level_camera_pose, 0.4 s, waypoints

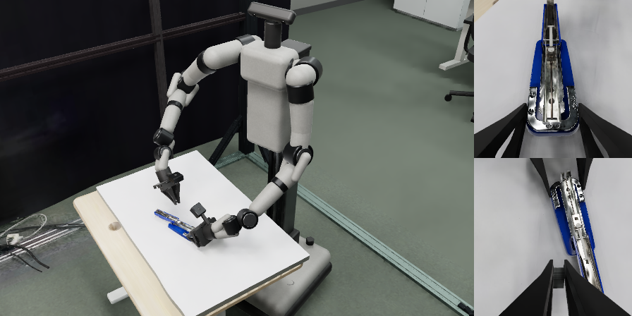R -230 1176 1427, 39 81 -44, -77 3 -64, 12. L -157 1238 1317, -65 57 51, 63 1 78, 56. Base. Camera 1255, 0 56 83, 100 0 0
R442794607539581456423503436012 L461809579435557551563501578056 B500500500

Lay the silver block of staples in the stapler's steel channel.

R456793591549576456434500425000 L461809579435557551563501578016
